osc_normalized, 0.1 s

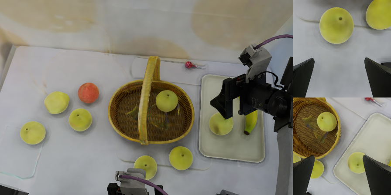R 285 -220 230, 62 48 -62, 46 -86 -21, 84. L 58 1 84, 77 -18 -61, -7 -98 20, 87. Camera 3 4 864, 40 -2 -92, -1 -100 2

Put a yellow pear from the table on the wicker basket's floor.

[0.000, -0.002, 0.004, 0.001, -0.005, -0.002, -0.95, 0.002, -0.002, -0.001, -0.001, 0.001, -0.005, -1.00]
